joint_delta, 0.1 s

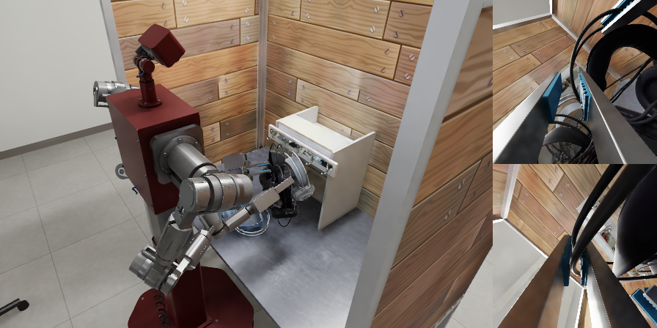R joints 70 -104 55 94 34 42 -108, 366 -214 358, 95 -4 30, 25 67 -70, 8. L joints -71 -107 144 -82 3 -26 72, 379 -77 335, 69 -65 32, -28 -64 -71, 20. Camera -288 -869 1057, 48 67 -56, 81 -58 0

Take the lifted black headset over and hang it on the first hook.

R510520478501538518473492 L496494500502495507501501
